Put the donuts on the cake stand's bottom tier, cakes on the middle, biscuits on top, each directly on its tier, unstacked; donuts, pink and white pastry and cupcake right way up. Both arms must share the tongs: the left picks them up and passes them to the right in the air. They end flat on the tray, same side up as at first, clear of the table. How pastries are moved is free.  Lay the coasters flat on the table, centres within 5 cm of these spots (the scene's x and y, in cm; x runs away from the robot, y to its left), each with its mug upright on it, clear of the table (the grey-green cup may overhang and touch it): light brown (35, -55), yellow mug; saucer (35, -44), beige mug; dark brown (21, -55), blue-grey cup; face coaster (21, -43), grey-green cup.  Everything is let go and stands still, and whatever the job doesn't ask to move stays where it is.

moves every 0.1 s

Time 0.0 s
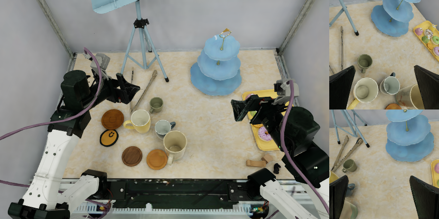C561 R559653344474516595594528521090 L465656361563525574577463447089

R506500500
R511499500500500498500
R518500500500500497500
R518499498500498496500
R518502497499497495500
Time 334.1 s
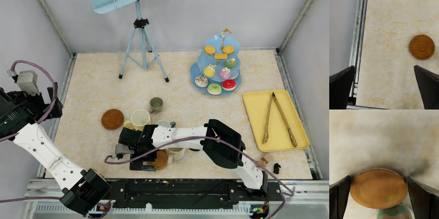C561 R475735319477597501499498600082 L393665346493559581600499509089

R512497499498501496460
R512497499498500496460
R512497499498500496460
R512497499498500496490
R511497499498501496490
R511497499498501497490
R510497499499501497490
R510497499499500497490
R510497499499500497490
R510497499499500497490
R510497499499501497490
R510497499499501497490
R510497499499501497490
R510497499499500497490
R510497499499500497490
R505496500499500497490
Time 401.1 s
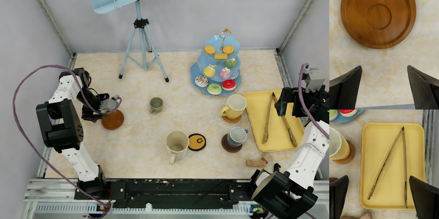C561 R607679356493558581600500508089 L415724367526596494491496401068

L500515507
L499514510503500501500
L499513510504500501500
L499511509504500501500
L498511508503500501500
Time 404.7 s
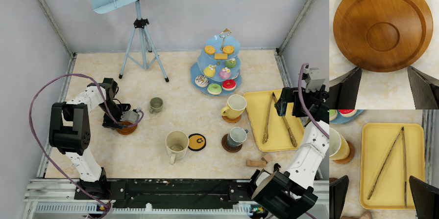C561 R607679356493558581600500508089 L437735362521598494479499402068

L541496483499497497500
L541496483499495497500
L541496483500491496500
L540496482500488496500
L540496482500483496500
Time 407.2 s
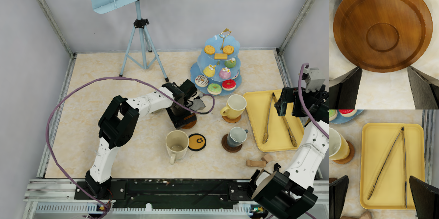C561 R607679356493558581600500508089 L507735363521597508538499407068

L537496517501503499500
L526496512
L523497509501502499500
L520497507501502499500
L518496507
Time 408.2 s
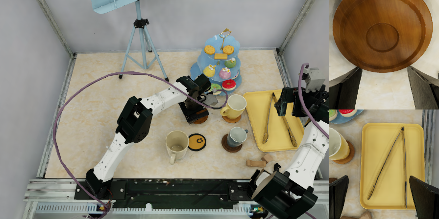C561 R607679356493558581600500508089 L519735369521598506534499406068

L514496505502502498500
L516496505502502498500
L516496505502502498500
L515496505502502498500
L512497504502502498500
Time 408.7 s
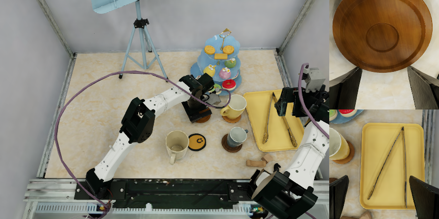C561 R607679356493558581600500508089 L523735370521598506533499406068

L509497503
L507497503
L508497503
L507497503
L507497503
L508497503
L508497503
L508496503
L507496503
L507497503
L507497503
L507497503
L507497503
L507497503
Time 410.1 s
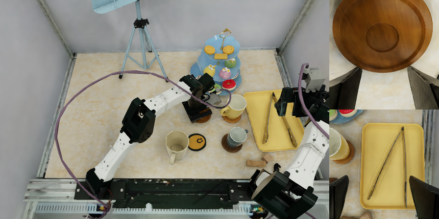C561 R607679356493558581600500508089 L523735370521598506533499405068

L507497503
L507497503
L506497503
L505497503
L504497502
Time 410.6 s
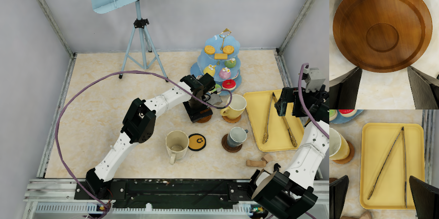C561 R607679356493558581600500508089 L524735370521598506532499405068

L504497502
L503497502
L503497502
L503497503
L503497502
R500489500 L498492501
R500478500 L493487499
R494468499 L491476499502500494500
R488465498498500501500 L490465498503500491500
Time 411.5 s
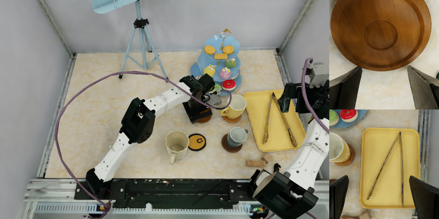C561 R607671357494556583600498508089 L522735369521598506531499405068

R473475495495501502500 L492457500503499491500
R463483493493502503500 L499450505505499490500
R461491492492504503500 L502449509505498490500
R463493489492506502500 L491447508504496491500
R465492489493508500500 L481442507504494492500
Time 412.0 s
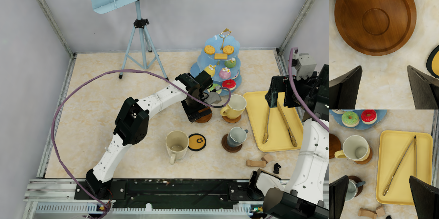C561 R593664356489559580599500514089 L522727367526596507530499405068

R474495491494508500500 L477444506503494493500
R475498490492509500492 L468445504503491493500
R477500490491509499492 L463452501502490494500
R481501492492508499494 L465465498501491496500
R477506492490506498491 L464465500502489495500
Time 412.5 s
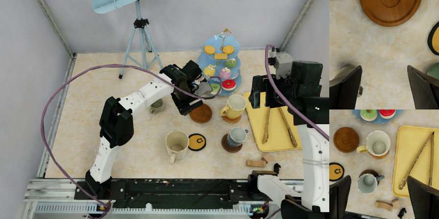C561 R576662353488566574599501516081 L512712369530595512537500407068

R477510491487507498492 L462465500502488494500
R477509491488505497494 L465469499502489494500
R474510490488505497489 L464466502504487492500
R475513490487505496489 L464466502505487492500
R472513489487504496492 L463469501504487492500
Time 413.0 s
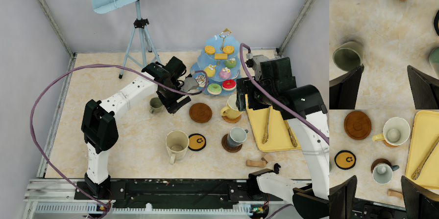C561 R564665350487576564598501518064 L500706367531594515545500411068

R470510490490504497488 L460469501505485491500
R471511491492506496489 L458471500505484491500
R468510491493506496492 L455474498506483491500
R481506495496507497500 L469477500505487492500
R485505496497508497493 L469480500506487492507
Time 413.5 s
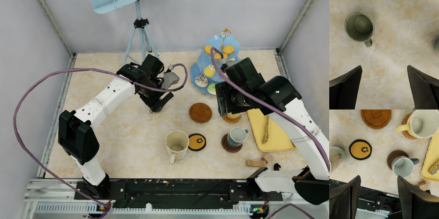C561 R548669345486584553597502523053 L483699365532592524559500419068

R487505495498509497493 L468483500506486492507
R481505492498508497495 L457486496506484492506
R484505494498507497500 L464483499506486492500
R487506495498508496500 L465481501508487491505
R488505494498509496500 L466484501509488490505
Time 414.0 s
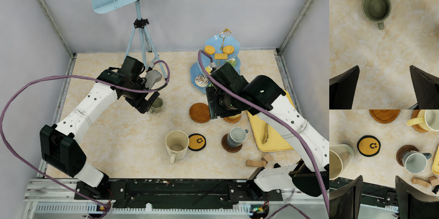C561 R539671342489586549598502518047 L469695364533588533570500429078

R483505492498509496500 L458489498509486490500
R489505494499508496500 L467489499508489492500
R488507493499509496500 L469486501511491491500
R486507491499510496500 L469487502512492491500
R485506491499509497500 L469492500511493491500
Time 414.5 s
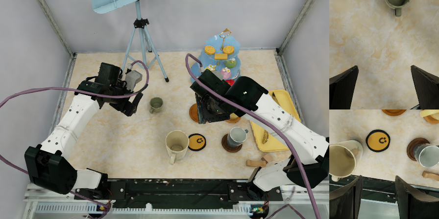C561 R530673337492589545599502514047 L455694362534584543580499440079

R483507491498509496500 L463487499512491492508
R485508492498510496500 L465483498514492492508
R489506494499508496500 L471484498512493493506
R489508493500508496500 L470482495512492493500
R491509493500508496500 L470480494512492493500
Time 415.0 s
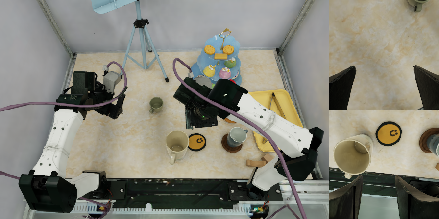C561 R522676333495591541600502508047 L441690359533576556587499451087

R489511493500507496500 L467480491512491494500
R488514494500507496500 L467479489512490495500
R491517496500507496500 L473479488511492495500
R493518497501506496500 L476481487509493495500
R497521499501505496500 L478484487507493496500
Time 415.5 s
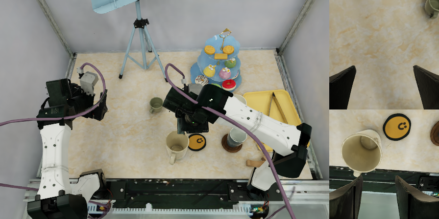C561 R516680329496592538600503503047 L428683356527566570593500464087

R500525501502504496500 L480485487506494496500
R502526502502503495500 L484485488506495497500
R503524503503502496500 L486483490506496497500
R503519504503502497500 L490482492506497498500
R504518504503502497500 L492480494506498498500
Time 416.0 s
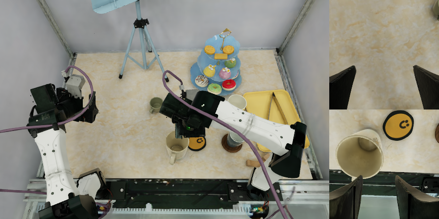C561 R515688328499593537600500501047 L420680352523564574596498472087

R505515504504502498500 L494478495506498499500
R505515504504501498500 L495478496506499499500
R507511503504501498500 L498482497506499499500
R507505504504501498500 L499483497505500499500
R507502504504501498500 L500484498504500500500
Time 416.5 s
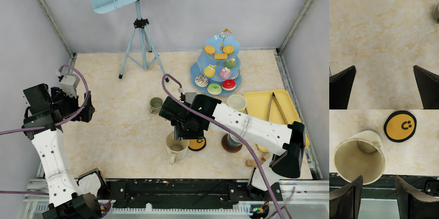C561 R514692329499593537600501501047 L419676351522562576597498474087

R508501503504501498500 L499483498504500500500
R508501503503501497500 L499482499504500500500
R509501502503501497500 L499483498504499500500
R509502502503501497500 L500483498504499500500
R509502502503501497500 L500487499503499499500
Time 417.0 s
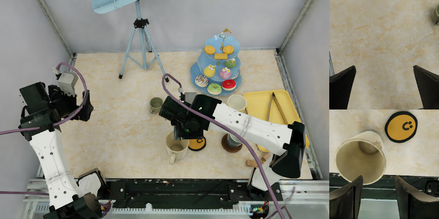C561 R514691329498593537600501501047 L419672351521560577596500474087

R509502502503501497500 L500490499
R509502502503501497500 L499492500
R509502502503501497500 L499493500
R509501502503501497500 L499492500503499499500
R507501502503501497500 L499491500503499499500
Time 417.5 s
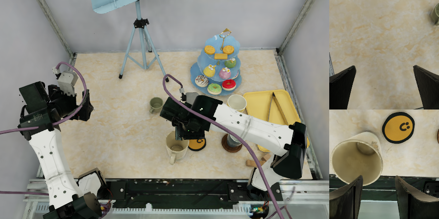C561 R515692329500592538600500501047 L419672351521561577596499474087

R504500502 L499491500503499500500
R503501501 L499491500503499500500
R503501500 L499491500504499499500
R502501500 L499492500503499499500
R502501499 L499492500503499499500
R502501499 L499492500503499500500
R502501499 L499492500503499500500
R502501499 L499492500503499500500
R502501499 L499492500503499500500
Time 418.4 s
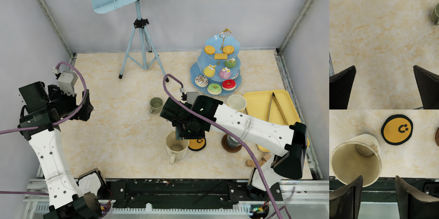C561 R515691329500592540600500500047 L419672351522561577596499474087

R502501499 L499492500503499500500
R503501500 L499492500503500500500
R503502500 L499494500
R502501500 L500496500
R502502500 L501498500
